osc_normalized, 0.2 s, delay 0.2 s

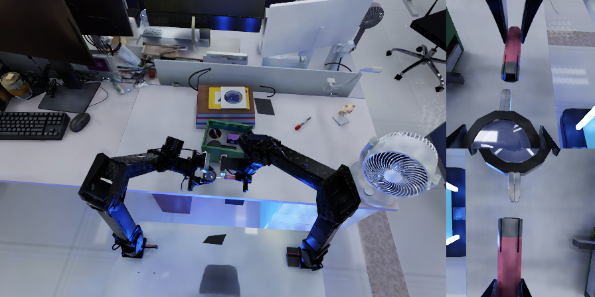R 262 -45 74, 1 34 -94, 100 -2 0, 15. L 266 61 66, -1 -85 -52, -100 1 1, 51. Camera -137 9 932, 52 1 -85, 5 -100 2

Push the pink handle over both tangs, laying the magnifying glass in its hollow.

[0.000, 0.000, 0.000, 0.000, 0.000, 0.000, 1.00, 0.000, 0.000, 0.000, 0.000, 0.000, 0.000, 0.08]
